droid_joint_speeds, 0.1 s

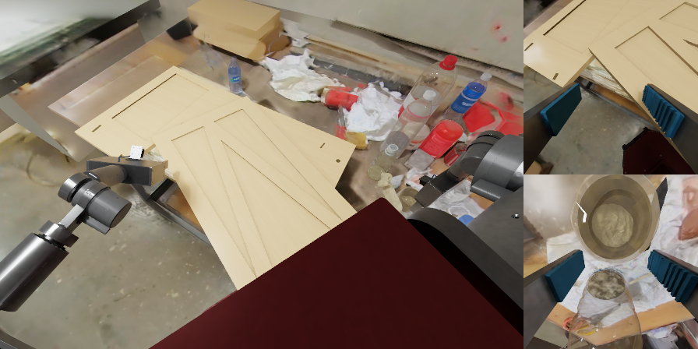R joints 66 -13 59 90 65 -39 -164, 76 -675 81, -3 -6 -100, -2 -100 6, 73. L joints -126 -104 150 -59 0 51 -28, 569 7 207, 59 -35 -72, -59 -81 -8, 74. Torso joints 350. Base. Head -31 57. Camera 47 -42 794, 46 -29 -84, -53 -85 1

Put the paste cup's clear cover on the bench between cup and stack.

[0.13, -0.04, -0.01, -0.03, 0.02, -0.11, -0.05, 0.00, 0.00, 0.00, 0.00, 0.00, 0.00, 0.00, 0.00, 0.00, 0.000, 0.000, 0.000, 0.00, 0.00, 0.00]
